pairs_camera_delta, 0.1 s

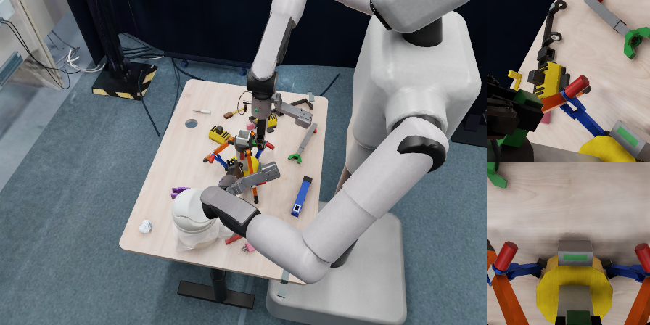R 55 -60 1217, 0 59 81, -23 78 -58, 18. L -14 7 1242, 18 -37 91, 40 87 28, 0. Camera 1121, 0 -60 -80

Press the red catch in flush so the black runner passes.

R: position x=+0 y=+0 z=+0 rotation rx=-0.1 ry=+0.0 rz=+0.1 grip=-14 | L: position x=+0 y=-2 z=+6 rotation rx=-0.2 ry=-0.1 rz=-0.2
